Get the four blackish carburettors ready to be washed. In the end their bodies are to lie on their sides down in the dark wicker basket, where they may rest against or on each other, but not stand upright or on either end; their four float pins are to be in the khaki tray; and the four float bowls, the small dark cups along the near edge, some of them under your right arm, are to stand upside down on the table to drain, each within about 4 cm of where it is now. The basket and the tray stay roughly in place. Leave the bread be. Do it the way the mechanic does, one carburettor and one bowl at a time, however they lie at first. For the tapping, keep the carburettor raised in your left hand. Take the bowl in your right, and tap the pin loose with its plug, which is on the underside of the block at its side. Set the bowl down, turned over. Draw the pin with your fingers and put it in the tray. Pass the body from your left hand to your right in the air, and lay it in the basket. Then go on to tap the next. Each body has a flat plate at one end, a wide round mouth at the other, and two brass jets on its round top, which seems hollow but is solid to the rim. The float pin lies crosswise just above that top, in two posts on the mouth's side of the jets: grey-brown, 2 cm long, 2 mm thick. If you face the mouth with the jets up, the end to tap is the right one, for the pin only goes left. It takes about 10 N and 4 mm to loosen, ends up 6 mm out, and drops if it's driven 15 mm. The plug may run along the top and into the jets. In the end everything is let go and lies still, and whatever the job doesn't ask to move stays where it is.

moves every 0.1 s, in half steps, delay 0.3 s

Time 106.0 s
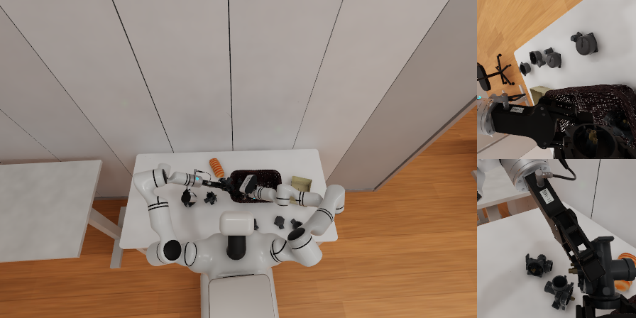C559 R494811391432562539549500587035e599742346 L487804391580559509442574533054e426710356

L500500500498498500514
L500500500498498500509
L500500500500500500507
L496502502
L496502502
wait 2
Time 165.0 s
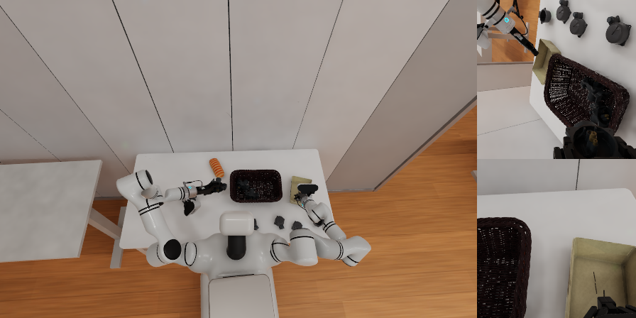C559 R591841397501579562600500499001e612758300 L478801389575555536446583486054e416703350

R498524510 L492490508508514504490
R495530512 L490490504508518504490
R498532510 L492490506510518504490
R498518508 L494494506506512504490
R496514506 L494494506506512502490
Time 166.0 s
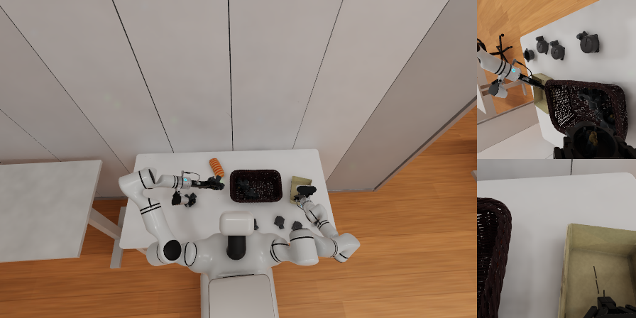C559 R593856401502579561600500497001e606765305 L475796389580558517440578520054e419702351

L490492504508518502490
L494496506506510502490
L496500506
L498500506
L498500506
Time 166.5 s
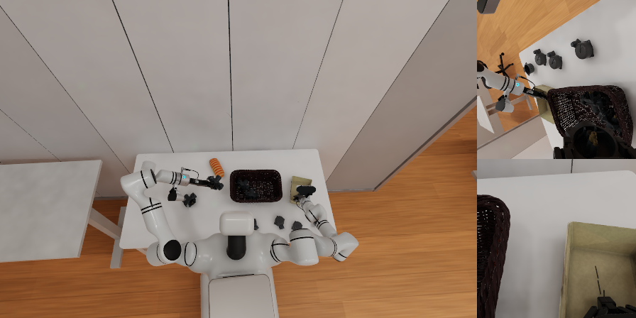C559 R593857401502579561600500497001e605766306 L474794388581558509442575531054e419703352

L498500506
L498500506
L498500506
L498500504
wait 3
R500500500500500500514
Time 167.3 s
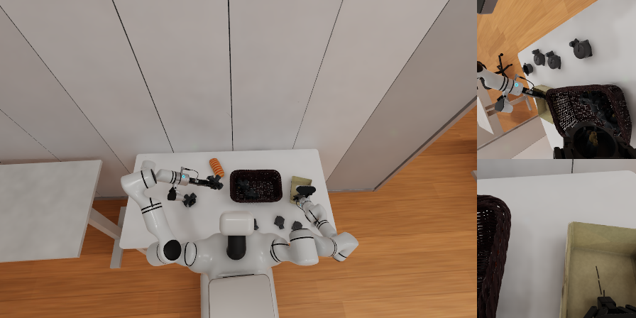C559 R593857402502579561600500497001e605766306 L473794389580559509442575532054e419703352

R500500500500500500513
R500500500500500500509
hold
hold
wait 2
R500472492
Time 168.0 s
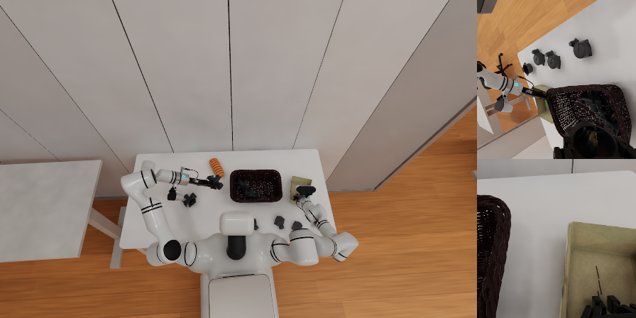C559 R593857402502579561600500497012e606766305 L473794389580559510442575532054e419703352

R499444484
R499430480
R497434476500496500500
R495436478
R485440477498490500500 L504502500
R467442479498484500500 L508506500
R465444480500484500500 L512508501
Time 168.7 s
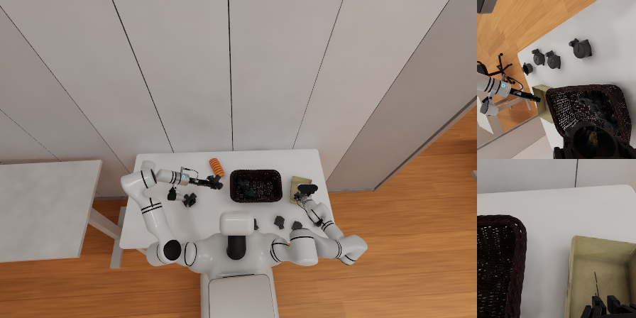C559 R591843398500579562600501499012e611759301 L473794389580559510442575532054e419703352

R457452482500482502539 L516508499
R451456484500478502539 L518510501
R447458486502478502526 L520510499
R440464491506476502508 L520510499
R434472491508476504500 L520510499
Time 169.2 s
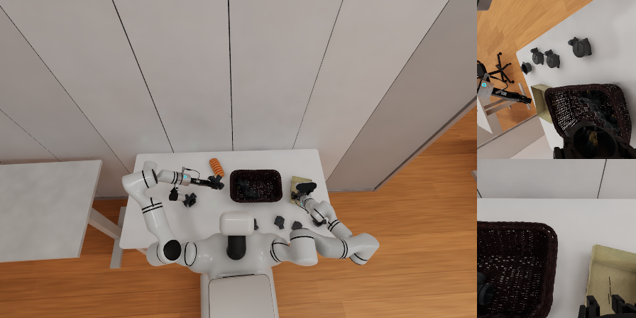C559 R581829393490579561599502513035e617748300 L475795390580559510441575531054e420704352

R436476493508478504500 L520510501
R436478493508478506500 L520510499
R432478493508476506500 L518510499
R434478495508478506500 L518510499
R432478495508478506500 L520510501
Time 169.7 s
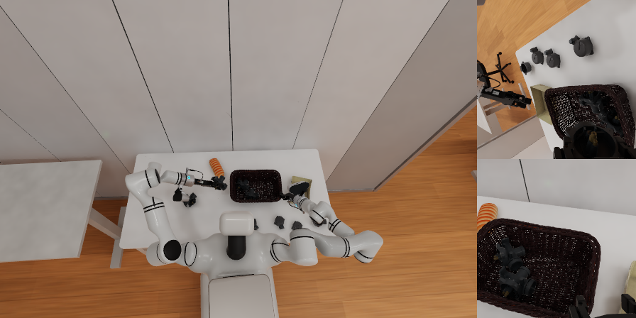C559 R565822391475575561594504534051e618743301 L479798390580559510441575531054e422706354

R430480495508476504500 L520510501
R432480495508476504500 L518510501
R432478495506478506500 L518510501
R430478495506478504500 L518510501
R432478495506478504500 L518510501
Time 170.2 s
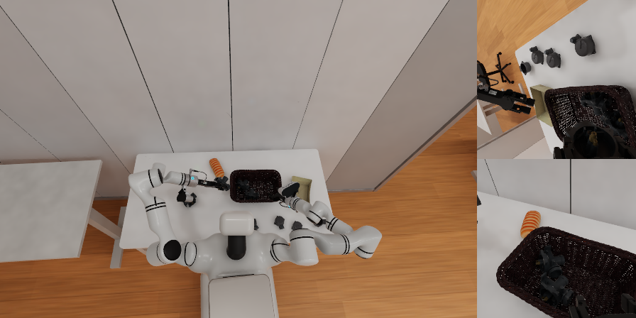C559 R548817389458569559585506553051e618742305 L483801390580559510441575531054e424707355

R430478493506476504500 L516508501
R432478495506476502500 L514508501
R436480497506480500500 L512506501
R434480497506480500500e486508543 L508504500
R428480491504476500500 L504500500
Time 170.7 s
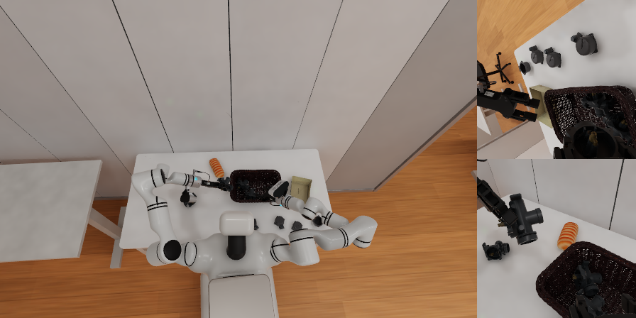C559 R530812388444565552572506570051e617741314 L486803391580559510441575531054e425709356

R432480493504478500500
R442484499504482500500
R452490500504486500500
R460492502502490500500e481512529
R468494501502492498500
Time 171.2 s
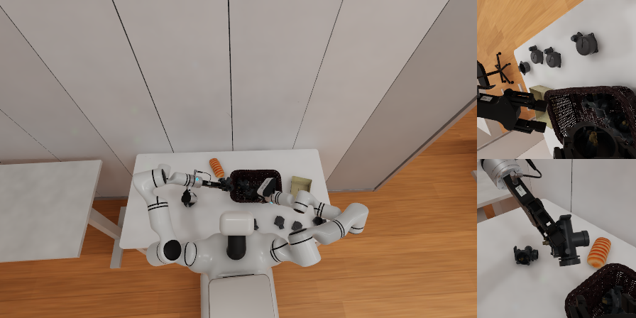C559 R513807386435562543557503582051e613741327 L487804391580559510441575531054e426710356

R474494501502494500500
R480498503
R484502505
R486502505500498498500
R486500505
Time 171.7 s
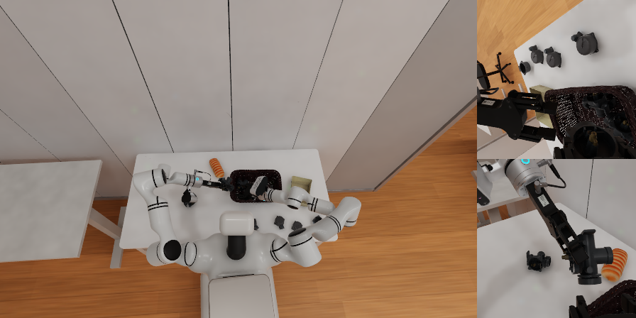C559 R504805386431561539550501586051e609743333 L487804391580559510441575531054e426710356

R488500503
R488502503500498500500
R492500504
hold
hold
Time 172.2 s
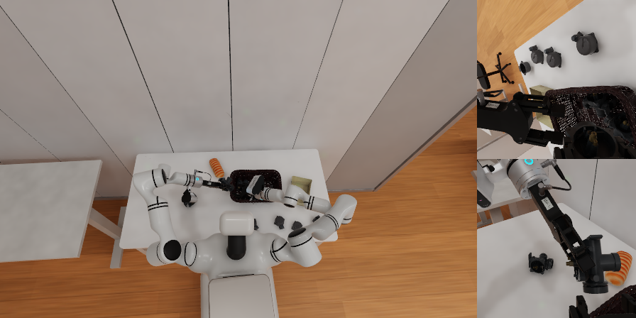C559 R500805387431562538549501587051e607744336 L487804391580559510442575531054e426710356

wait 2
R492508506
R483516511
R488512507
R490510506
R490512508
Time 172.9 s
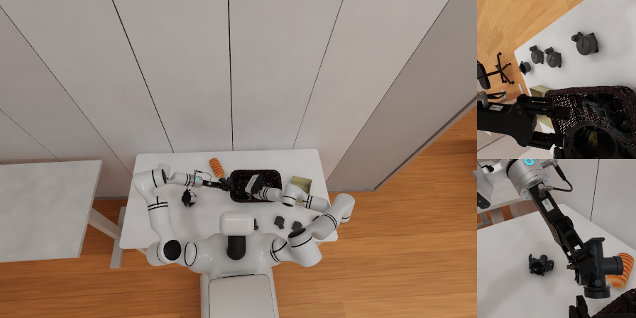C559 R498806389431561538549501587051e605745338 L487804391580559510442575532054e426710356

R490512506
R490510506
R492508504
R494508504
R492510506
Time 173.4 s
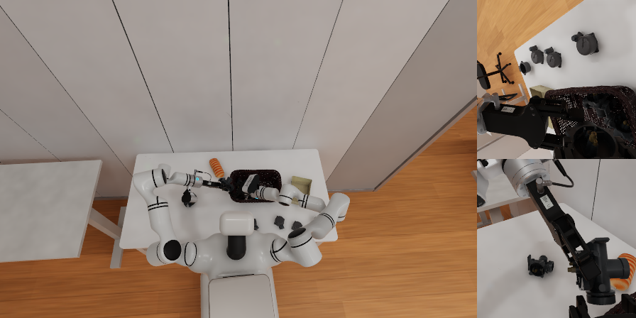C559 R495809390431561538549501587051e602749340 L487804391580559510442575532054e426710356

R494510506
R496504502500498498460
R500500500502498500460
R502500502502500500462
R500500500500500500466
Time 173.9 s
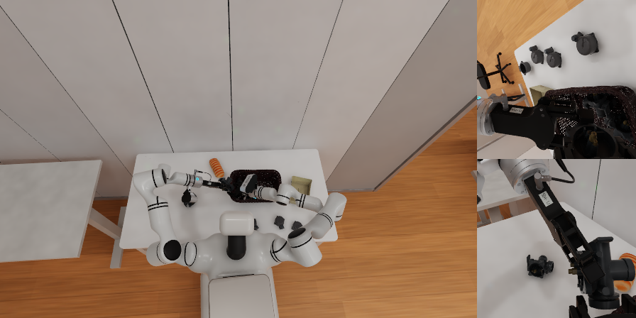C559 R493811391431562538548501587045e600750341 L487804391580559510442575532054e426710356

R500500500500500500466
R500500500500500500466
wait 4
L500500500500500500514
L500500500500500500509
L500500500500500500508
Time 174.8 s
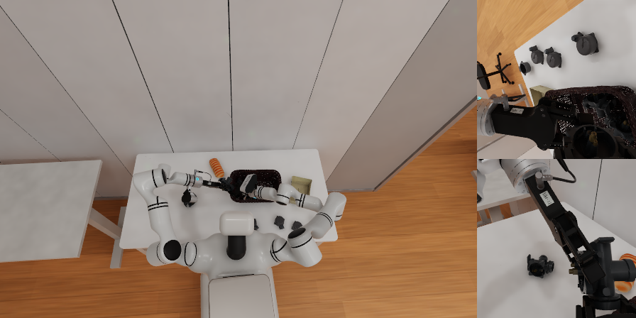C559 R493811391431562538548500588035e600750341 L487804391580559509442575532054e426710356

L498504498
L498504498
hold
hold
R512506503500500498490 L492496498
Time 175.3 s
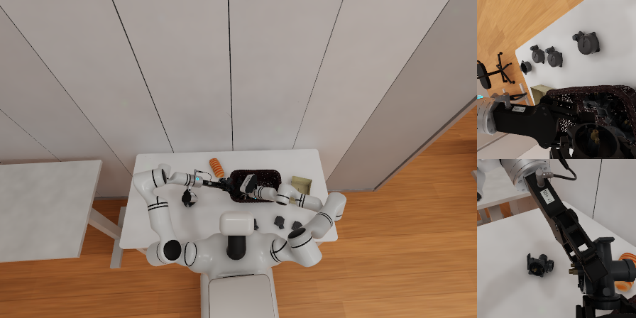C559 R494811391431562538548500588035e600750341 L487804391581558510442575532061e426710356

R526516505 L484490497
R538522510497502488490 L474484499
R542520512495502480490 L472480499
R533508513495500472490 L470478499
R531506513494502464490 L470478501
R525500515494500464490 L468486501502500504500
R525496515494498466490 L468494503506498508500
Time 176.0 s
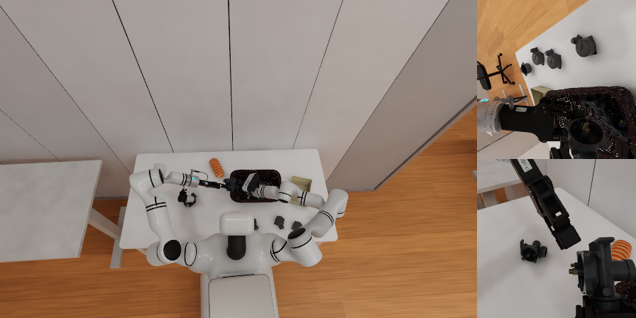C559 R501815393438570536549498587035e600745344 L483801390580559509442575532061e424707355

R539504522493500468490 L470504503505498512500
R545508524495500474490 L468512503505498516500
R555514528495502478490 L468516503507498518500
R561516531497502482490 L470518503507498518500
R563516531497502484490 L470516503507498518500
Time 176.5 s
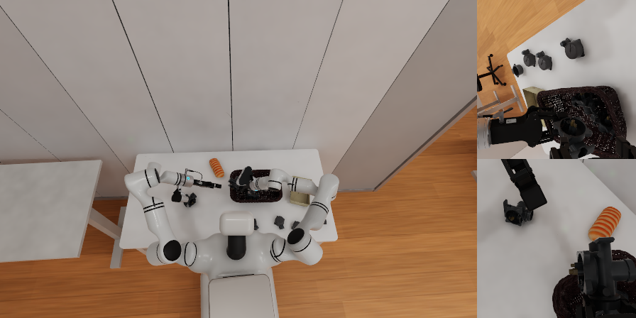C559 R509817396462587531547490588035e591733355 L475800390576564511437570533061e422703353

R565516529495502484490 L468516503505498518500
R565516531495502484490 L468516505505498518500
R563516533497502484490 L470516503507500518500e498482490
R563516531495502484490 L470516503505500518500e496482490
R561518527495502484490 L470516503505500518500
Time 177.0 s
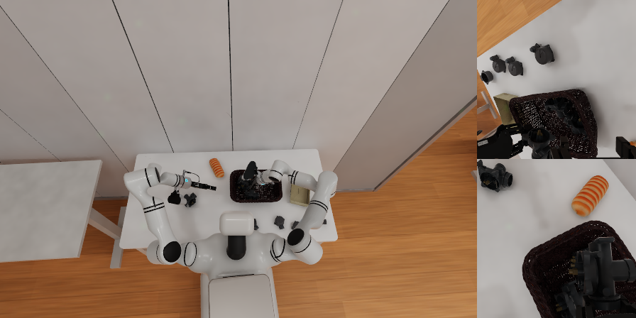C559 R526822404477594527544486588035e589730357 L466806390563576516424555536061e424697351

R553524524497502486490 L470516505507500518500
R545528520495500488490 L470516503505498518500
R530542511496502492490 L468516503505498518500
R516554507 L470516503505500518500
R506564498 L468516503505498518500
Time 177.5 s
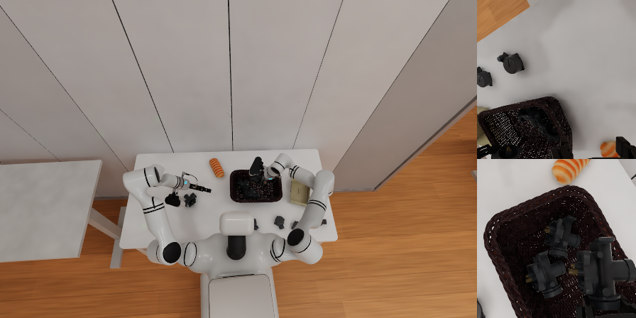C559 R540828411489597523542484589035e586732358 L458811390549585520416539538061e426694349

R506568498 L470518503505500518500
R504564496 L472518501503500518500
R504558496 L472518501503500518500
R504548498 L472518501503500520500
R504540498 L472518501503500520500
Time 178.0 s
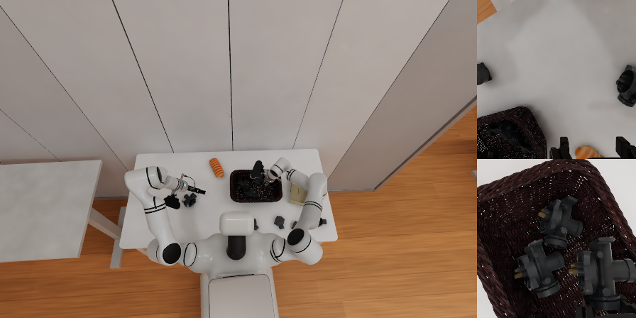C559 R541841412491597523543483589035e583739358 L451815390536590524412525540062e428692349

R502530498 L476518501503500518500
R504524498 L474518499501498516500
R504514498 L480518499501494512500
R502506496 L488516499502490510500
R500504492498500498514 L492516496500484506500
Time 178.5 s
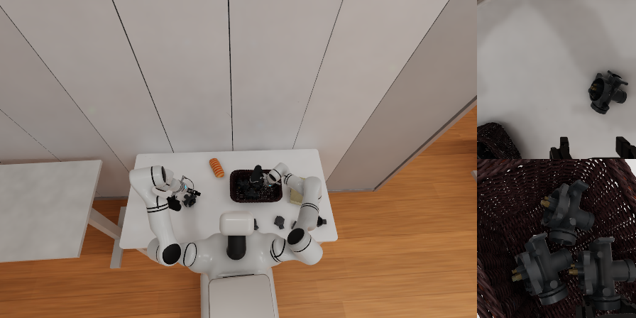C559 R541852412491597523543483589035e580746357 L443820391519594527409508540062e431692349

R500504492498500498512 L496516496498482504500
R500504492498498498510 L498516494498480502500
R502502496 L500514496500482502500
R504480492 L496514496500480502500
R507456488 L494514498500480502500e492514506
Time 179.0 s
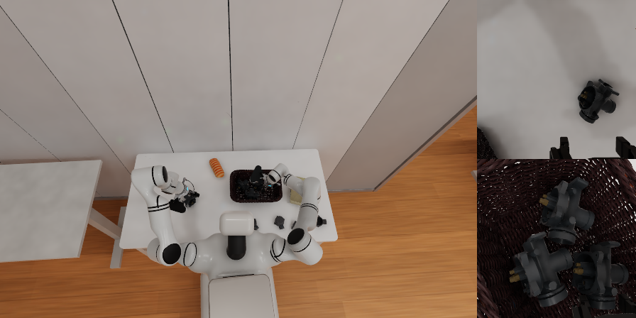C559 R542853412491597523543483588045e580746357 L441824390510595529404501529062e431694350

R509438488 L496512498500482502500e500512506
R511430488 L500512496500490504500
R511432488 L498512496498488502500
R521438483500498498494 L498512494500486502500
R533442473498496498494 L500510500502484502500e488516505
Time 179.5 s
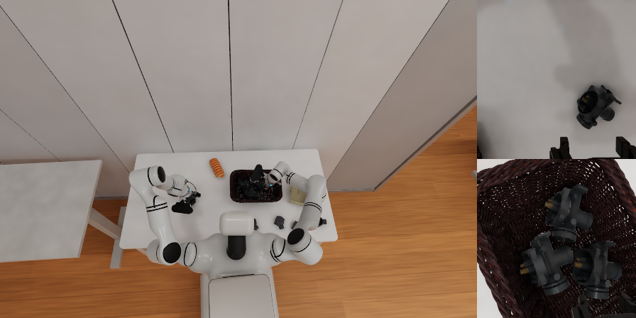C559 R542844409491597522543483589046e584740357 L441827390503595530401499513062e428697352

R531456477 L498510496500488500500
R545476470496496496500 L496510498500488502500
R556488460494492496500 L498510500500488502500
R562492461496494496500 L500510500500488502500
R560494461496496496500 L498510500502488502500
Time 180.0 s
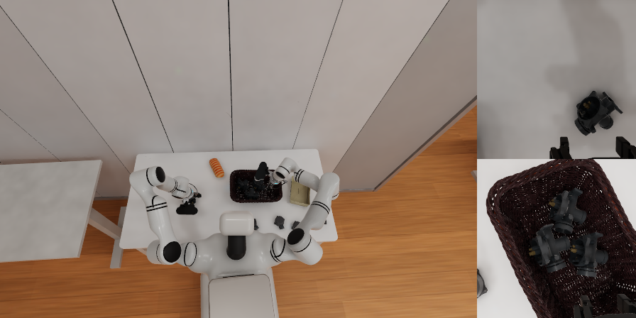C559 R547830404491597521540484590041e593730354 L441829389498595530400498501062e427700353

R560496459496494496500 L500510498502488500500
R562498459494492496500 L498512496500488502500
R562498459494492496500 L498512496500488502500
R562496459496494498500 L500510500502488502500
R562496457496494498500 L498510500502488502500
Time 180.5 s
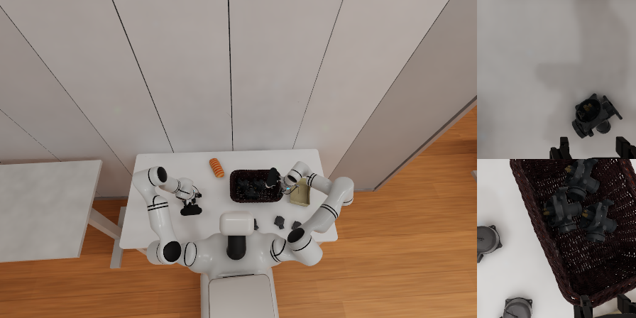C559 R562828393493598517532486594041e603725346 L441832389494595531401497489062e428703354

R564498457494496496500 L500510498502488502500
R564498459494494496500 L500510500502488502500
R560496461496494498500 L500510500502490500500
R562502463496496498500 L500510498504486500500
R566506463496494496500 L498512498504484502500
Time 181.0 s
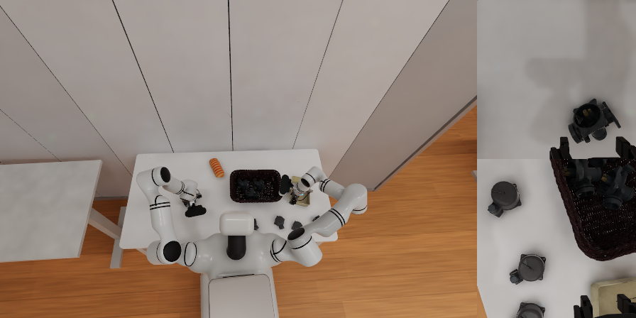C559 R577827382495599512524490597041e610720336 L440834388489594531403496478062e430707356

R551506474 L500512496500490502500
R551508478496498498500 L500512498502488502500
R559514477496496498500 L500512500504484502500
R573518471496498496500 L502514496504484502500
R571518471496496498500 L498514498504482502500
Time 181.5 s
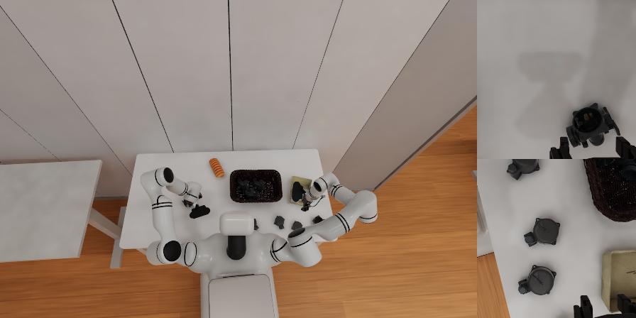C559 R590828374497600508517493598041e615716328 L440837388484594531406495466062e432710358

R569518473494498498500 L500516498504482502500
R569518473494498498500 L498516498506482502500
R567518471496496498500 L500516496504482502500
R569518469496496498500 L500516496504482502500
R563522473496498498500 L500514498506482500500
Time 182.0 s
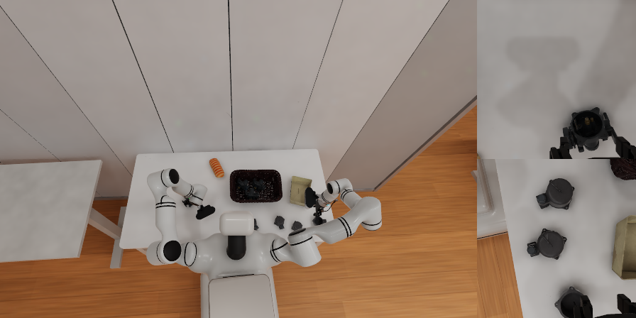C559 R607832368498600504510496599041e617718322 L440840388477592532413496451062e436716359

R555524474496500498500 L500514496506484502500
R531518481 L500510500504490502500
R517524489498500500500 L502510498502492500500
R512532495 L498508498504490500500
R512532493 L500508498502490502500
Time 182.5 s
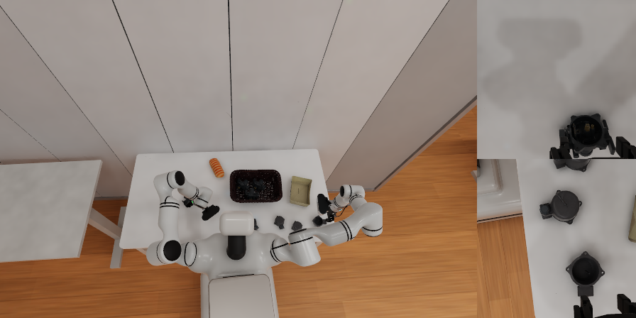C559 R622837362500600501506499600041e619722319 L440843387471590533422497438062e440721360

R510524492 L500506498502494502500
R508520494 L500504500502494500500
R506518496 L500504500
R504516496 L500504500502496500500
R504516496 L500504498
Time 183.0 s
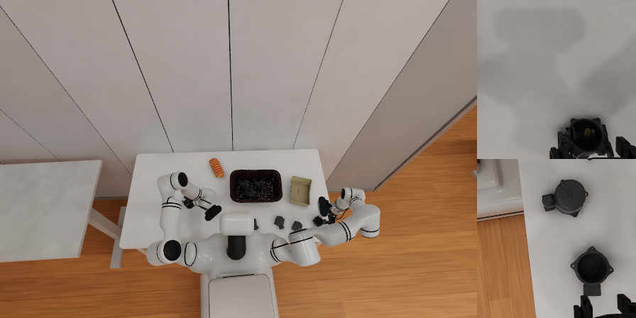C559 R624843361499600501505499600041e619727319 L440845387468589533427498432062e442724360

R504516498 L500504500502496500500
R504516498
R504508498
R504502500
hold
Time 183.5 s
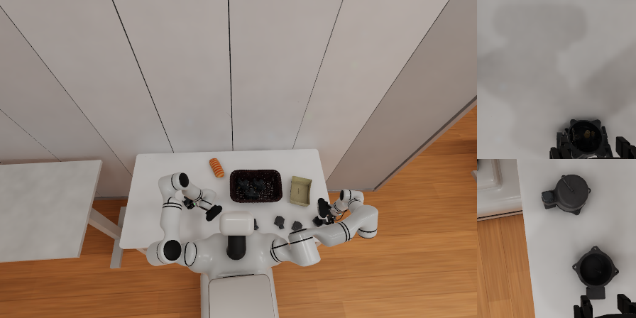C559 R624847360499600501505500600041e618730319 L440846387467588533429499430062e443725360

hold
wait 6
R500516500 L496514504
R500530500 L490526510
R498522498 L492522506
R500518500 L492518506
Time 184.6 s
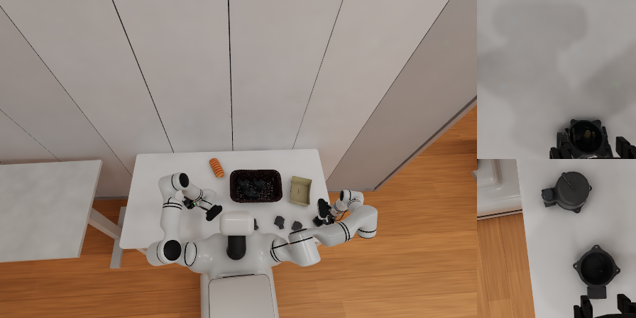C559 R624849360500600501505499600041e618731320 L440846387467588533429499430062e443726360

R502520502 L494518506
R498520500 L492518506
R498516500 L496516506
R500514500 L494512506
R500514502 L494512504
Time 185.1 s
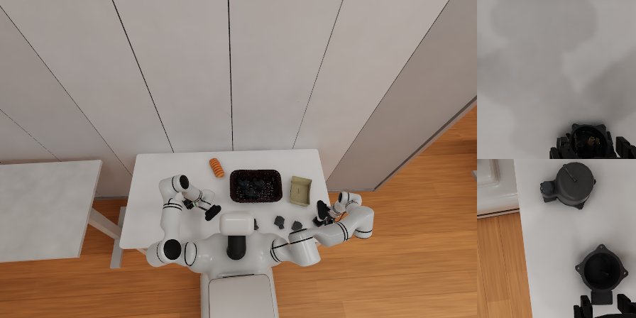C559 R625854360500600501505500600041e617736321 L438852389466588533429499429062e442730360

R498514502 L494514504
R498512500 L496512504
R500508500498500500460 L498506504500500500460
R500502500498500500460 L500502502500500500460
R498500500500500500474 L500500500500500500460
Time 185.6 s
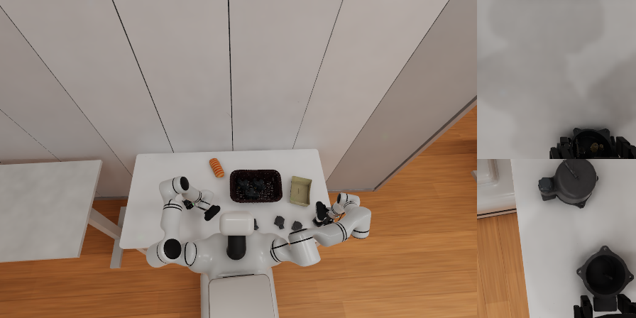C559 R624858360499600501505499600041e616739321 L437855390467588533429499429062e442733360

R498500498500500500481 L500500500500500500460
R500500498500500500481 L500500500500500500460
R500500496500500500481
hold
hold
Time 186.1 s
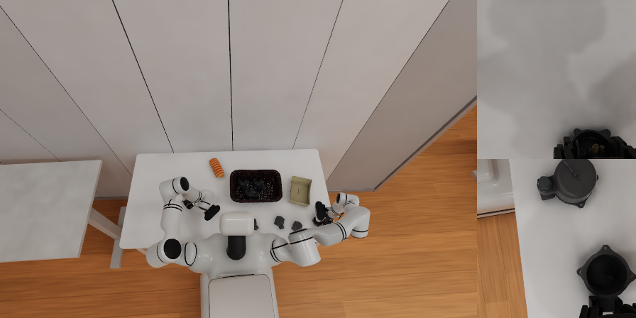C559 R624859361500600500505500600020e616740322 L436855390466588533429499429054e442734360

hold
hold
R498494500500506500490 L500492498
R498490498500512500490 L500482498500500496490
R494492498500522500490 L502470500501496488490
R492496496498534500490 L502460504503492480490
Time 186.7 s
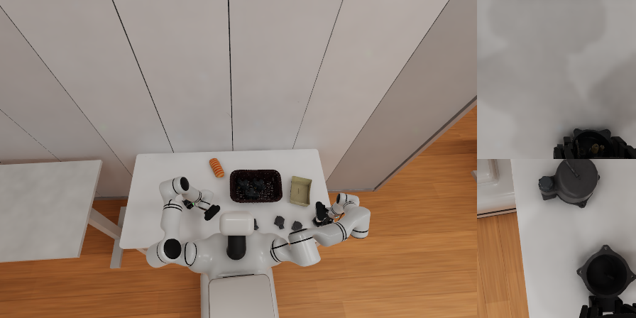C559 R624858360500600500506500600020e616739322 L437855390467588533429499429054e441733360

R488498495500536500490 L504462500503488474490
R488496497500534498490 L502464496501488470490
R488498497500534500490 L504474492499486470490
R490498498500534500490 L504482492499486470490
R488498499502534500490 L508490490497486470490
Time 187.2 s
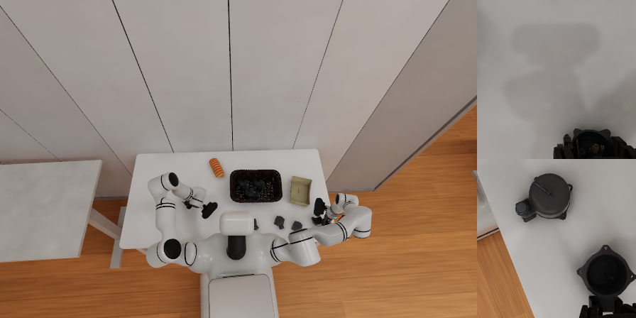C559 R622857359500600500534500594020e616737321 L439849388480593531435511425054e431725359

R488498497500532500490 L507492488495486470490
R490498496500534500490 L507492488495486470490
R490496498500536498490 L507492486493484470490
R488498499502534498490 L509492486493484470490
R488498499502532500490 L506492490493484472490
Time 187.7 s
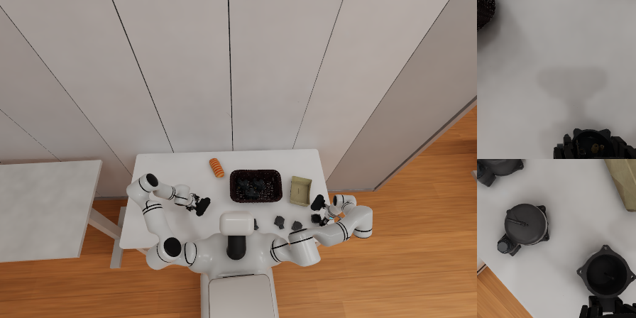C559 R620857358500600499563500577020e617736321 L442846384504596526449524418054e415719354

R488498499500534500490 L504494490491484472490
R490500496500536500490 L510492494491486472490
R488500499500534500490 L518490497491490472490
R488500499500534500490 L522490491491492470490
R488500497500534498490 L519492487489492471490
